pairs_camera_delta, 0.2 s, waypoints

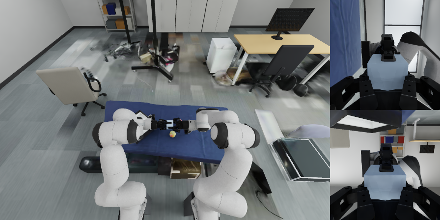R 39 123 1103, -100 -2 2, -3 77 -64, 43. L 41 125 1104, 100 0 -3, -2 -64 -76, 43. Camera 1149, -1 -64 -77

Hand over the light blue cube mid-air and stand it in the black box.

R: position x=+2 y=+3 z=+0 rotation rx=-0.1 ry=+0.6 rz=-0.6 grip=+40 | L: position x=+4 y=+0 z=-3 rotation rx=+0.5 ry=-0.4 rz=+0.3 grip=-40
